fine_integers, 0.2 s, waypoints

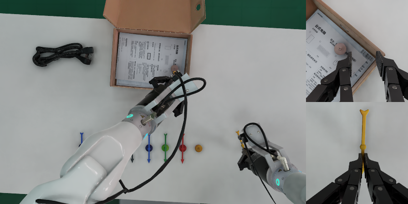R 377 -255 45, -3 -1 -100, 38 -93 0, 3. L 587 -34 84, 34 -41 -85, -78 -62 -1, 35. Camera 589 40 835, -7 0 -100, 2 -100 0
37695,-25494,4466,30752,6055,-570,340,58682,-3369,8432,25353,-12244,7312,3543

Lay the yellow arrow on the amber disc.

36951,-19894,5149,31104,4031,-560,0,62412,-2222,6916,25916,-10940,7812,3650
